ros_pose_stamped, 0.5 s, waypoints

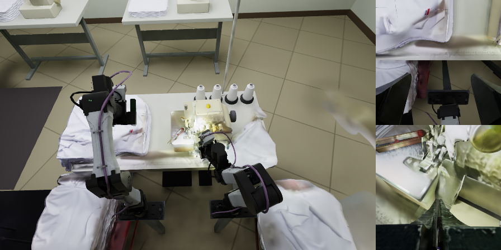R 297 -63 78, 83 51 -23, 52 -85 -2, 0. L 282 251 305, 49 0 -87, 0 -100 0, 87. Camera -195 -23 970, 57 1 -82, -2 -100 -2
right_pose: {position: {x: 0.2968, y: -0.0625, z: 0.0782}, orientation: {x: -0.758, y: -0.205, z: -0.593, w: 0.176}}
right_gripper: {position: 0.0000}
left_pose: {position: {x: 0.2815, y: 0.2511, z: 0.3047}, orientation: {x: 0.968, y: 0.001, z: 0.252, w: 0.001}}
left_gripper: {position: 0.0870}

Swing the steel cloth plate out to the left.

right_pose: {position: {x: 0.3005, y: -0.0233, z: 0.0984}, orientation: {x: -0.730, y: -0.233, z: -0.605, w: 0.215}}
left_pose: {position: {x: 0.2814, y: 0.2510, z: 0.3047}, orientation: {x: 0.968, y: 0.001, z: 0.252, w: 0.001}}
